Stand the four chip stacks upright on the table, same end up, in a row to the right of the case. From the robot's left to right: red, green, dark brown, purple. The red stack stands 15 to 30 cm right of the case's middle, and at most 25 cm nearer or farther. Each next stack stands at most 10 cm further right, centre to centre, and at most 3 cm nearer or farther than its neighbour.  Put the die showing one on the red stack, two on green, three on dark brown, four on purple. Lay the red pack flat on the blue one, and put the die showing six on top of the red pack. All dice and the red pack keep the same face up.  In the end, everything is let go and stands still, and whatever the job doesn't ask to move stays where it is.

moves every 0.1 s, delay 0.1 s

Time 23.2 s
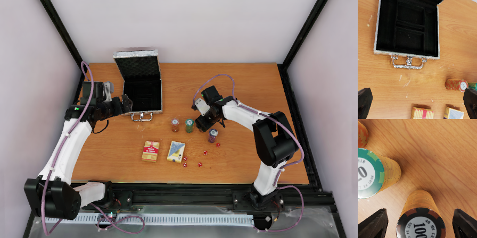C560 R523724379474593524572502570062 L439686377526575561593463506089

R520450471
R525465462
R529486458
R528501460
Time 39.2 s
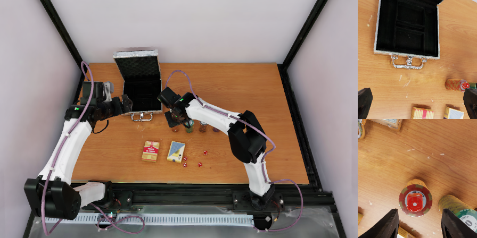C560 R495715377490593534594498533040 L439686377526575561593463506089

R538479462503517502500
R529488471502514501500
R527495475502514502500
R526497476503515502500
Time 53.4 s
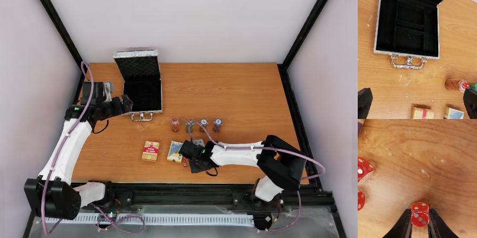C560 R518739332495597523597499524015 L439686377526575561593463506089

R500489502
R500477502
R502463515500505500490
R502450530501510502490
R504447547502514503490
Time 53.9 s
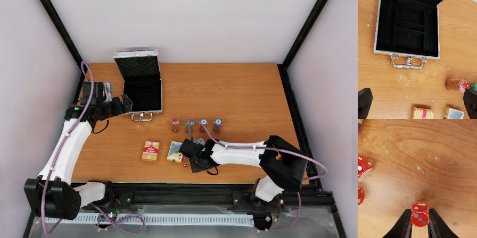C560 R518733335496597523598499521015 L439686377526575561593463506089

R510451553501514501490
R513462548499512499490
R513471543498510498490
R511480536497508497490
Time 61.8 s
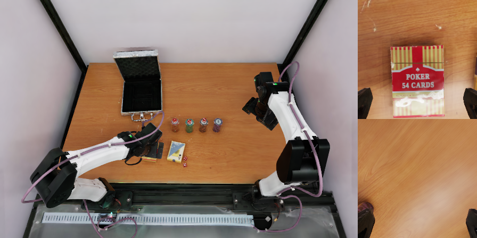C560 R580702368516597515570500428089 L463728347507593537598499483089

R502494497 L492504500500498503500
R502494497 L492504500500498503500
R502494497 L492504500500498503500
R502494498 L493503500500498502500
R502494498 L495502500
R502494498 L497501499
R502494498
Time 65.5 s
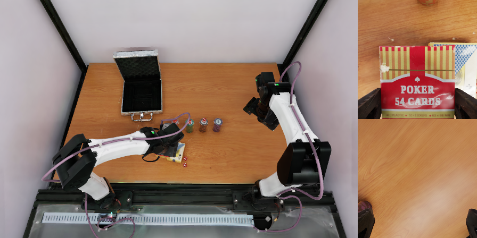C560 R581701367517597516571500429089 L482725347506593536597502477065

L529499501
L522500504
L517501505502500498490
L513503506502500497490
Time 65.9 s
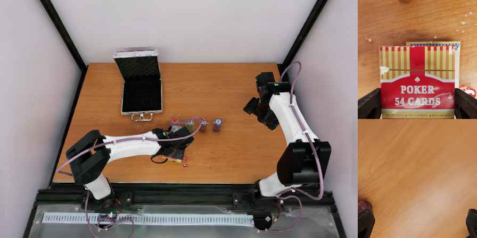C560 R581701367517597516571500429089 L488729346504594535597505476065

L513503506502500497490
L512503506502500496490
L510504505501500497490
L509506505501500497490
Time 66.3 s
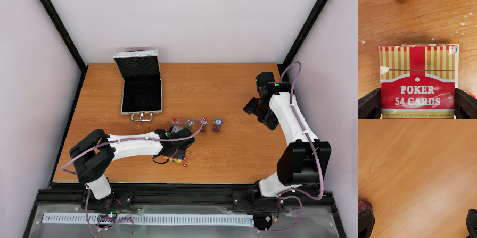C560 R581701367517597516571500429089 L490730347505593536597504476065

L508507503
L507505502
L506503501
L505503500
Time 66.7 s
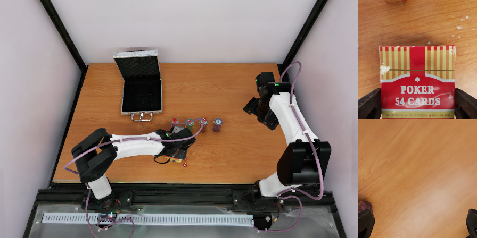C560 R581701367517597516571500429089 L491731347507593536597503476065

L504503500
L503503500
L503503500
L503503499
L503503499
L503503499
L503503500
L503503500
L503503500
L503503499
L502503499
L502504500
L502506500
L502506500499501500524
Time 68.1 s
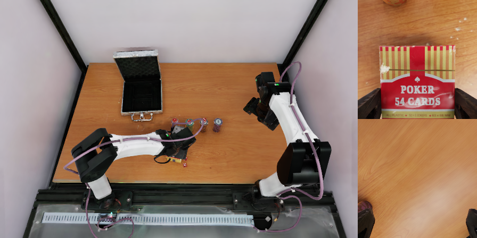C560 R581701367517597516571500429089 L491731347507593537597502476065

L502506500499501500524
L502505500499501500520
L501502498
L501501498
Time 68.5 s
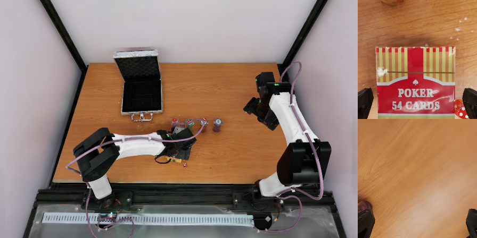C560 R581701367517597516571500429089 L492732348507593537597502476088

L500501498
L500501498
L500489498
L500476497
L502465493499496500494
L505453490500490499494
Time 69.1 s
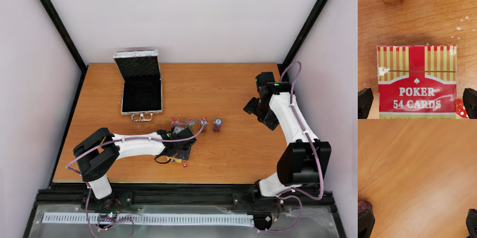C560 R581701367517597516571500429089 L491732348506593536597503476087

L509456481501483498480
L509466471502478499484
L506481465501474501474
L504491465501471502483
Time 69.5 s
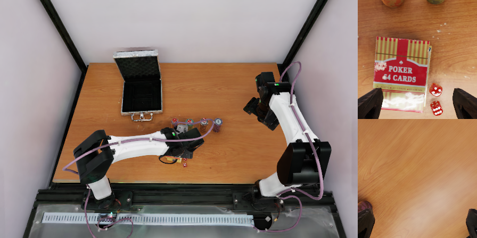C560 R581701367517597516571500429089 L497722342505593537599499488065

L501503471501469503478
L498509477502471504488
L495508484502475503492
L495507493502482502500
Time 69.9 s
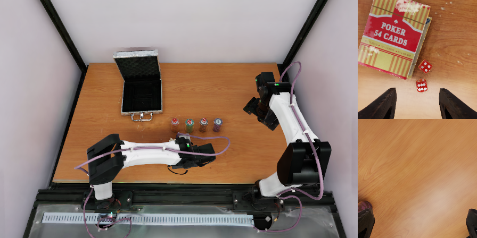C560 R581701367517597516571500429089 L500724333495593537599501512041

L496505499502489501500
L498504502501493501500
L498505502501496502500
L498506502501498502500
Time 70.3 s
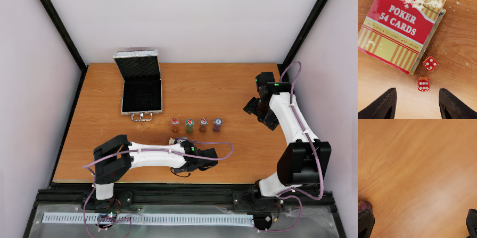C560 R581701367517597516571500429089 L500728331490593536597501524041

L499506502
L500506502
L498507501500499502500
L496506501
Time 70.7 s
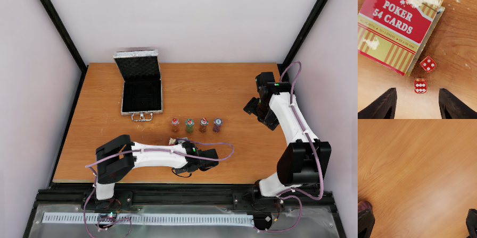C560 R581701367517597516571500429089 L501729332491593537597500524041

L494504501500499503500
L494502500
L494501499
L494501499
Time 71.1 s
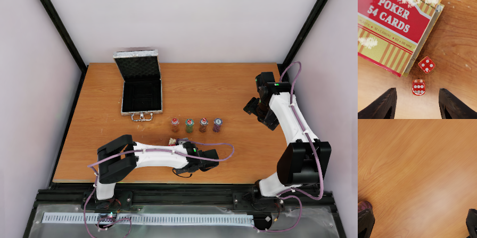C560 R581701367517597516571500429089 L502730332491593537597500524041

L494501499
L494501500
L494501500
L494501500
L494501499500500503500
L494501499500500503500
L494501499500500503500
L494501500500500503500
L495507499
L497513498
L499518498
L502519500
L505516501
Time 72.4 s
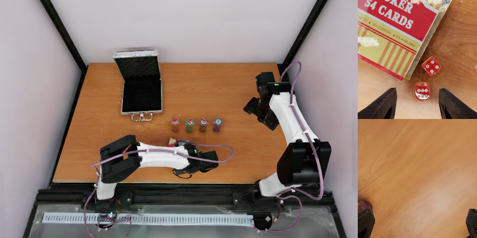C560 R581701367517597516571500429089 L501735331488593536597503525041

L508513501
L506508501501500499466
L504503500501500500466
L504499500501500499480
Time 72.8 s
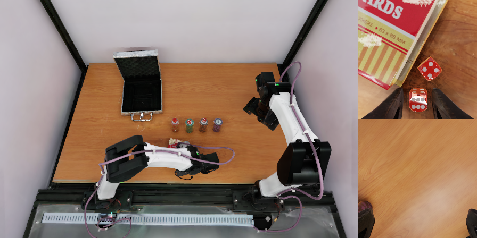C560 R581701367517597516571500429089 L502739332488593536597503525014

L503498500501500500493
L503498500501500500493
L503498500501501500493
L503487500
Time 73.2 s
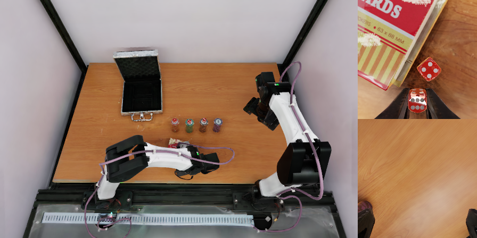C560 R581701367517597516571500429089 L502739332488593536597503525014

L503477500
L502460500500500500490
L503444501
L496433508501496499490
L486428516501493498490
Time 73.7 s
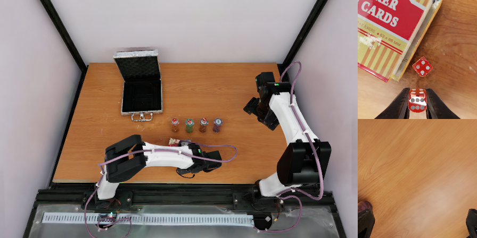C560 R581701367517597516571500429089 L504731332488593536597502526014

L474442525501489499490
L465458534500487501490
L465472532500488502490
L471488528500489502490
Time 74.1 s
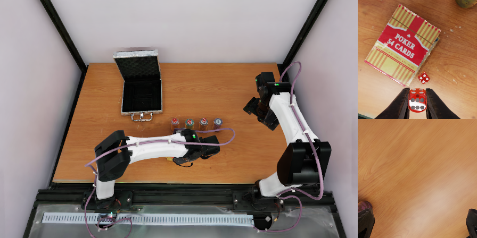C560 R581701367517597516571500429089 L497720341484593534593502537014

L479496521501492500490
L483502518501493499490
L484505516501494499490
L492505512501496498490
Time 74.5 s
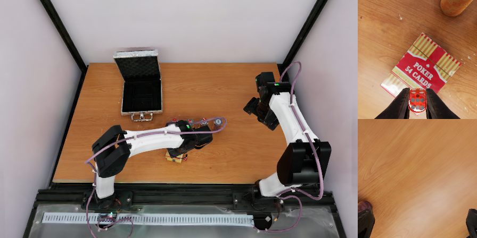C560 R581701367517597516571500429089 L492721346480593532590505544014

L499504508502498498490
L503505504
L503506503
L502508502
